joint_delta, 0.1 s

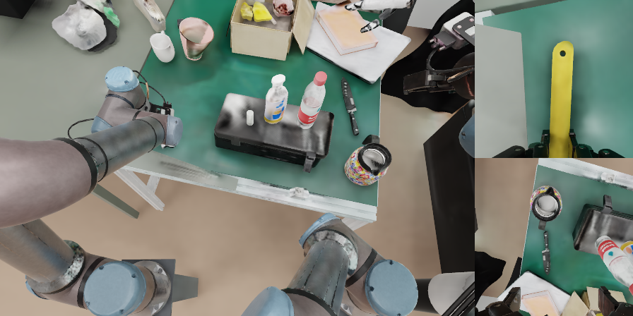R joints 45 -127 110 -94 -70 -40, 375 -362 438, 49 0 -87, 1 100 1, 87. L joints 77 -74 122 -138 -90 105, 494 331 30, -1 0 -100, 89 -45 -1, 23. Camera 8 17 911, 41 2 -91, 0 -100 -2

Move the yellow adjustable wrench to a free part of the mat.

L500505501495500500478
